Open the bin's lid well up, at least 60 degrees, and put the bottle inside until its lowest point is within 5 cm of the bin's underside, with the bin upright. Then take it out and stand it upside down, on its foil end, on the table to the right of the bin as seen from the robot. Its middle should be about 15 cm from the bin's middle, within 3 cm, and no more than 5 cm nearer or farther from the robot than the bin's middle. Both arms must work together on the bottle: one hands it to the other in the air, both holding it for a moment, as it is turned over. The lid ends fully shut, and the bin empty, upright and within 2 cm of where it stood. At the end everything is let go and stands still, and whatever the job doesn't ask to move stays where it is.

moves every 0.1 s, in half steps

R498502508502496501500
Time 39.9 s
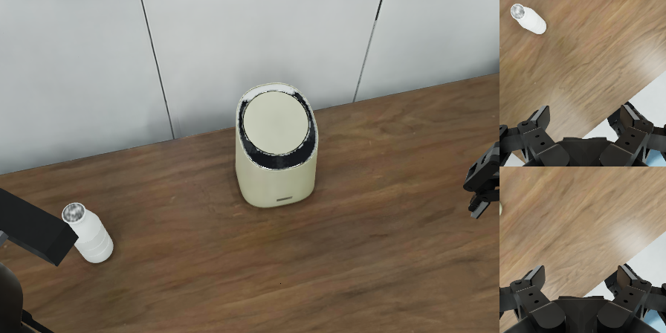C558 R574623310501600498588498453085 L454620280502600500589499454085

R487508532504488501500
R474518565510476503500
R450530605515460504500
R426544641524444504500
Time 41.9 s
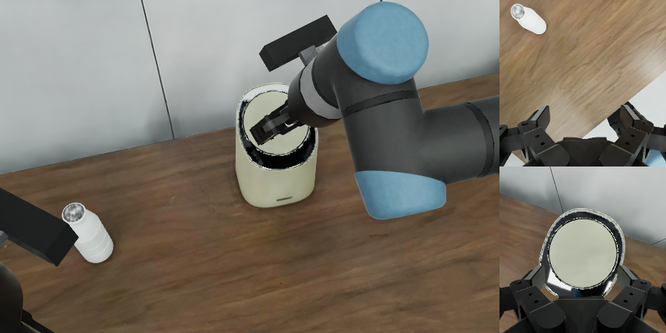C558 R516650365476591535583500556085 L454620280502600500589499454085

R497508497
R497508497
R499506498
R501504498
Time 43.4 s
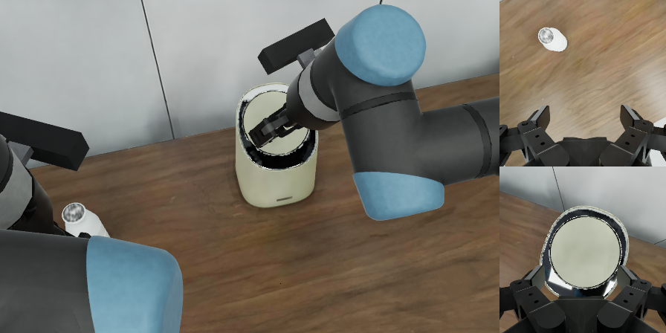C558 R516652364476591534583501556085 L451632305501600500596499473085

L437650696499448502500
L448622652499460502500
L445626640499462502500
L452604605499470502500
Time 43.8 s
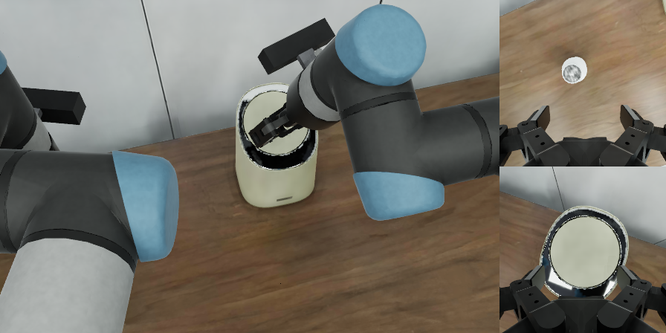C558 R516652364476591534583501556085 L444647325500600500600500491085

L465574573499478502500
L477548546500486500500
L487526525500492500500
L492514512
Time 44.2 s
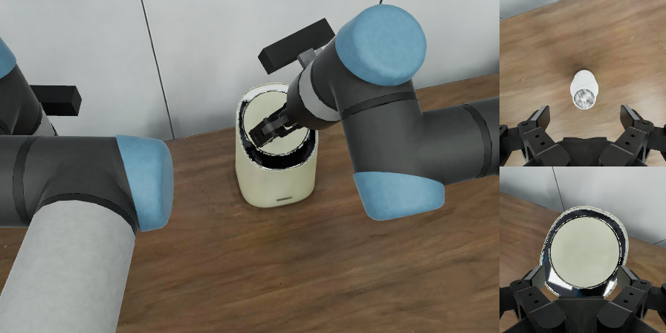C558 R516651364476591534583501556085 L441654332500600500600500498085

L496506507
L497504503
hold
hold
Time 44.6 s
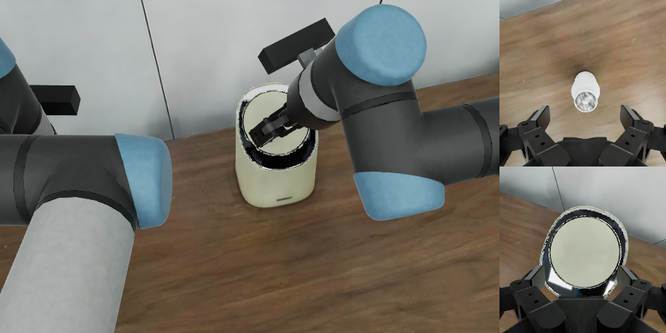C558 R516651364476591534583501556085 L441655332500600500600500499085

hold
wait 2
R498502499500500500460 L502502501500500500473
R498504499500500500460 L501506502500500500473
R499508498500500500460 L503514503500500500473
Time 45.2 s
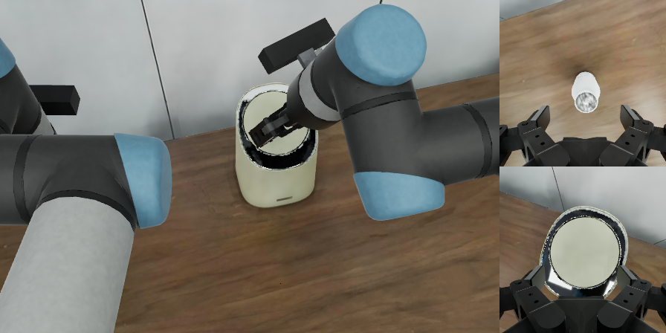C558 R516651364476591534583500556078 L440655333500600500600500499078

R497512497 L503524505
R495516495500500500460 L503532505500500500486
R496520493500500500460 L503538503
R496524491500500500460 L504540501
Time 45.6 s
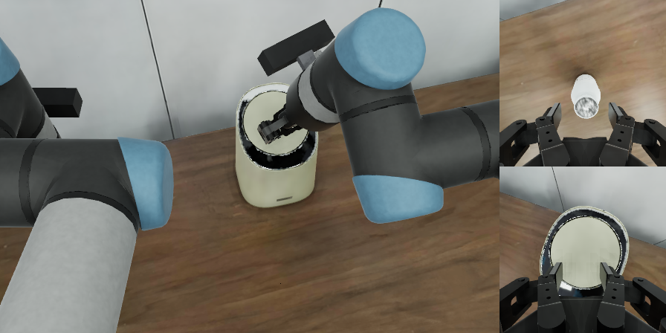C558 R516652364476591535583500556040 L440658333500600500600500499058

R496528491500500500460 L504538501
R496530493498500499466 L502532499
R496530493498500499481 L503526497
R495530495498500499493 L503520497
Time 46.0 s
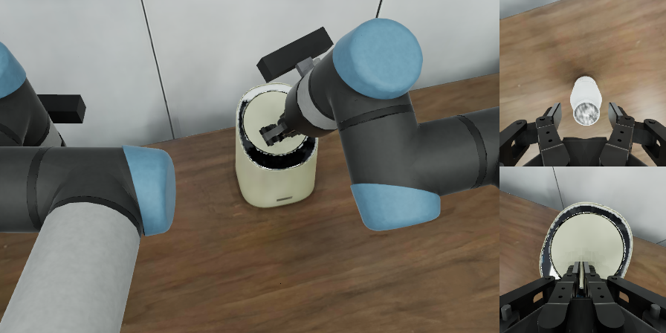C558 R515654364476590535583500556003 L440661334500600501600500499058

R497530495498500499495 L503516497
R497528495 L503514497498502499460
R497526495 L503512497498502499460
R499520496 L503510497498502499460
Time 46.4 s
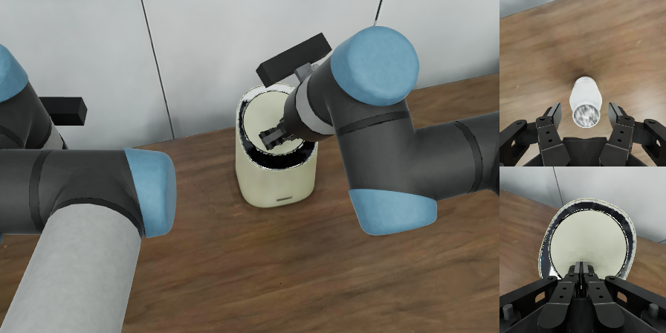C558 R515656363476590536583500556001 L441662334500600500600500499051

R499518498 L503508497
R499514498 L503508497499500502460
R499512498 L501506496499500502470
R499512498 L501506496499500502470
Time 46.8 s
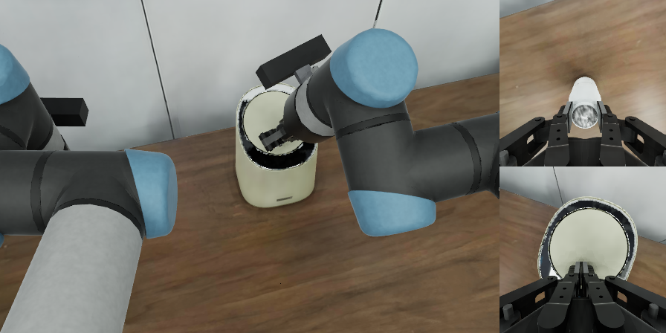C558 R515657363476590535583500556001 L441663334500600501600500499029

R499510498 L501504496499500502471
R499502496 L501502496
R500496494 L501500496
R501484490 L501494496
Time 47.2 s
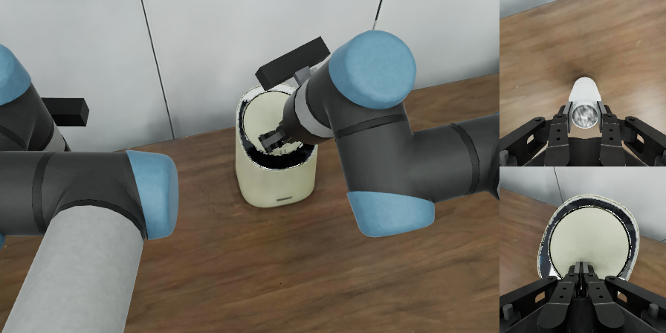C558 R515657363476591535583500556001 L441663334500600501600500499029

R502474486 L503486497
R504464485502496501499 L505474497
R509456484503494503499 L507464498
R514452485508486508499 L506454500
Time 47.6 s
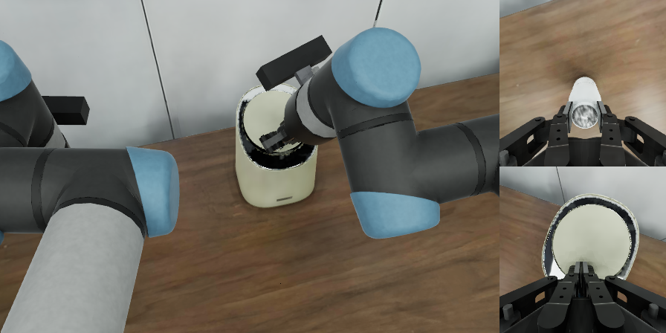C558 R515655361476591534582500557001 L441661334500600500600500499029

R520454487511480513499 L508448502
R527456487515472521499 L508446502
R530458488518466524499 L508444502
R534460489520462526499 L508442502
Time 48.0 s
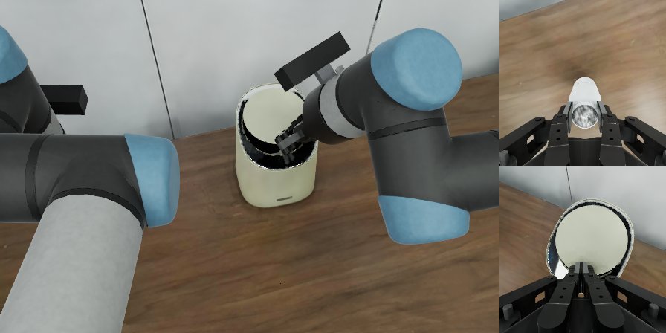C558 R518651360466587535576503565001 L442656334500600499600500499029

R536460489521460529499 L508442502
R536460489521458529499 L508442502
R538460490521458529499 L507442504
R538460490523458529499 L507442504
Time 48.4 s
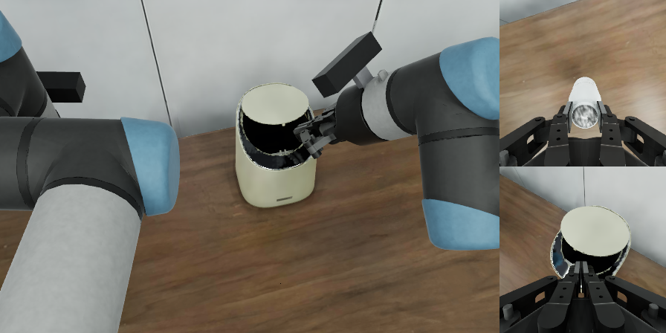C558 R522647358450579534563506578001 L443650334500600499600500499029

R538460490523458529499 L507442504
R538460490523458529499 L508442502
R539460488523460529499 L508442502
R539460488521460531499 L508442502
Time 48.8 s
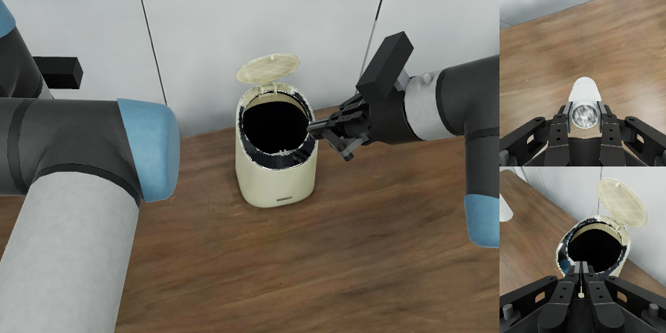C558 R526644357435570531547506588001 L444645334500600499600500499029

R539460488521460531499 L508442502
R536462489521462529499 L508446502
R534462489520464526499 L506450502
R527466493517472521499 L506460502
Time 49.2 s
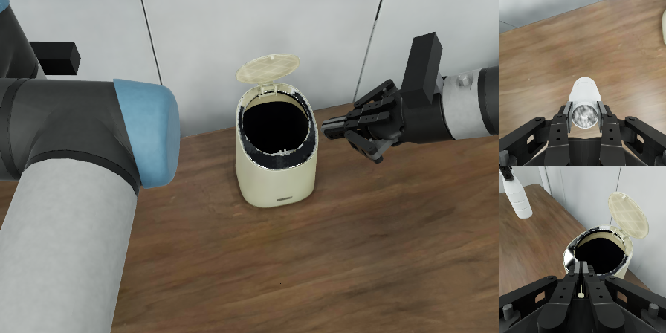C558 R530641355423559523532504595001 L445639334500600499600500499029

R522470496514480516499 L504470501
R515476498511486511499 L502478501
R510480501509492507499 L502482501
R508484502505494504499 L502486501
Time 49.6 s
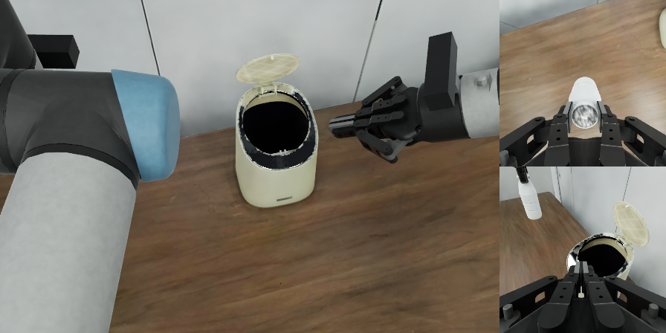C558 R532639355418554520525501597001 L445637335500600500600500499029

R506486502 L500488500
R503488503 L500492500
R503490503
R503490503
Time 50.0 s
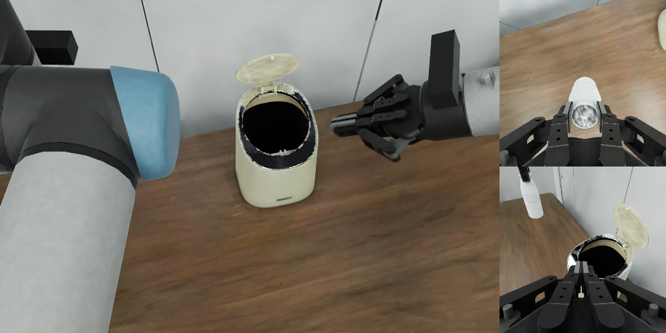C558 R533638355418553519523501597001 L445636335499600500600501499029

R501492502
R501494502
hold
hold
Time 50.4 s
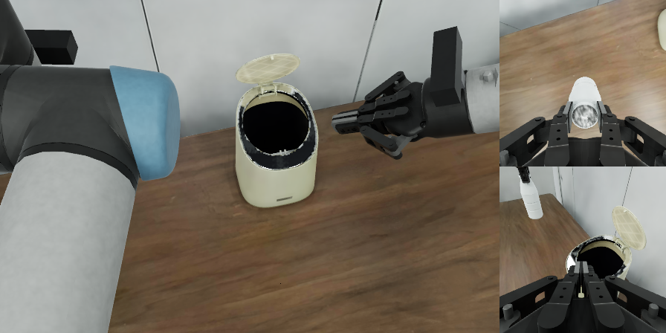C558 R533637355418553520523500597001 L445636335499600500600501499029

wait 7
L512498510
L547482540500494500490
R499504498 L600460582504488501490
L663436622508480502490
